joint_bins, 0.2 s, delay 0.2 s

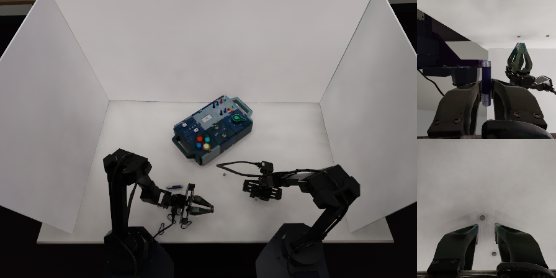R joints 21 6 59 15 19 23, 211 -184 34, 4 12 -99, 26 96 13, 21. L joints -22 28 61 -102 74 -3, 144 12 107, -17 -95 -26, 98 -17 -1, 12. Camera -127 5 1078, 51 0 -86, -3 -100 -2

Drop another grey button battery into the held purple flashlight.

128 128 128 128 128 128 80 128 128 128 128 128 128 0
